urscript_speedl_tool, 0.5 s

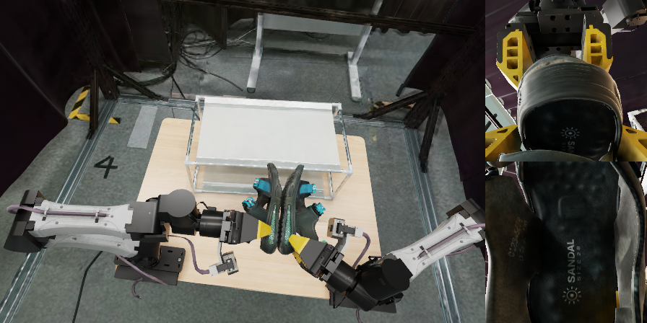R 121 599 179, -80 -17 57, 3 95 32, 58. L 60 603 202, 99 3 -10, 1 94 34, 64. Camera 904, 2 85 53, 100 -3 0

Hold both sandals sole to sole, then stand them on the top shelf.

speedl(in_tool([0.000, 0.000, 0.000, 0.00, 0.00, 0.00]), a=5) # right
rq_move(206) # right
speedl(in_tool([0.000, 0.002, 0.002, 0.00, 0.00, 0.00]), a=5) # left
rq_move(189) # left
